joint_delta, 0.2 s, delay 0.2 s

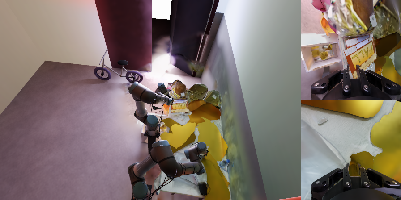R joints 117 -60 105 -149 -96 76, 529 85 24, 26 2 -97, 73 65 21, 33. L joints 150 -93 142 -147 -116 159, 169 637 75, 44 -12 -89, 87 -16 46, 27. Camera 102 -463 1626, -9 58 -81, 99 16 0

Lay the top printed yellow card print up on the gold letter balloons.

R495542433489460565467 L735743430484167799493
